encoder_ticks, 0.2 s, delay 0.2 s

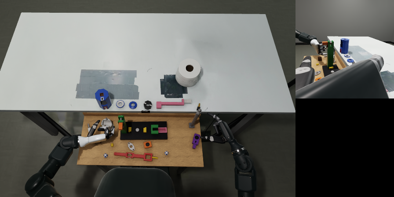R joints -10 -42 -7 -5 11 -5 23, 422 -280 198, 30 95 2, 95 -30 8, 97, tips -13 46 193, -3 161 188, -19 101 133, -40 110 125, -61 122 120. L joints -30 45 -42 23 136 24 57, 460 202 24, 87 -20 -45, -31 -94 -18, 76, tips 61 68 157, 54 174 156, 50 112 118, 72 114 107, 94 120 97. Camera 77 -37 1145, 44 2 -90, 5 -100 0
1940,1575,1969,1987,2171,1990,2307,97,-13,46,193,-3,161,188,-19,101,133,-40,110,125,-61,122,120,1711,2564,1569,2314,3601,2324,2698,76,61,68,157,54,174,156,50,112,118,72,114,107,94,120,97

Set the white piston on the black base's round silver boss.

1940,1575,1969,1987,2171,1990,2307,97,-13,46,193,-3,161,188,-19,101,133,-40,110,125,-61,122,120,1790,2575,1601,2101,3649,2141,2423,74,61,68,157,54,174,156,50,112,118,72,114,107,94,120,97
